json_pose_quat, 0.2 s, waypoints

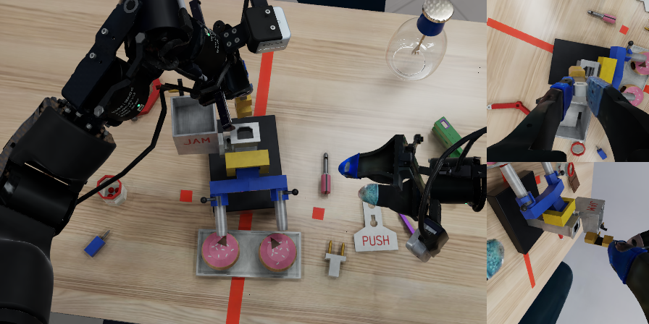R 290 -142 184, 1 91 -42, 2 42 91, 90. L 380 14 253, 16 -42 -89, -93 -37 0, 12. Camera 60 -25 895, 32 4 -95, 12 -99 0
{"right": {"position": [0.290, -0.142, 0.184], "rotation": [0.001, -0.011, -0.842, -0.539], "gripper": 0.090}, "left": {"position": [0.380, 0.014, 0.253], "rotation": [0.131, 0.804, -0.547, 0.190], "gripper": 0.012}}

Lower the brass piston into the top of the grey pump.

{"right": {"rotation": [0.002, -0.010, -0.842, -0.539], "gripper": 0.091}, "left": {"position": [0.369, 0.013, 0.255], "rotation": [0.135, 0.783, -0.578, 0.184], "gripper": 0.000}}
